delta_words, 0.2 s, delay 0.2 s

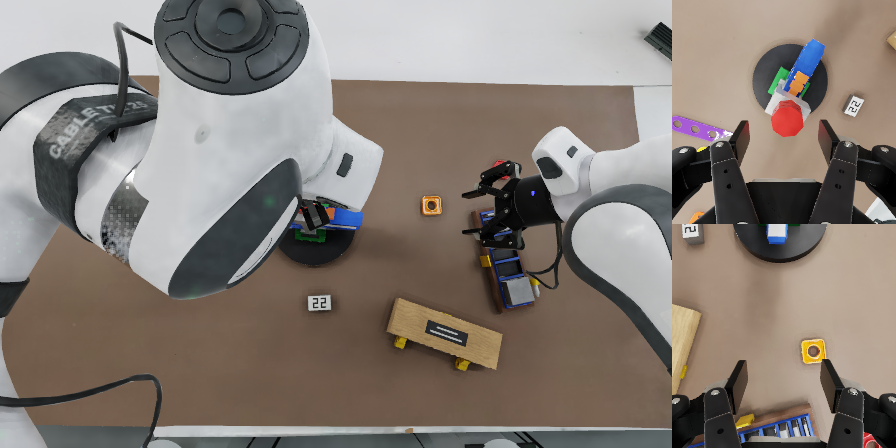R 252 589 113, -43 90 1, 7 2 100, 65. L -36 479 127, 2 100 4, 39 3 -92, 66. Camera 765, 2 99 16, 100 -2 0

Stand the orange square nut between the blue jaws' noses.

R left 1 down 96 away 45 tipaway 1 ccw 5 tipright 1 close 1 L left 5 down 14 near 5 tipnear 3 tipleft 2 open 1
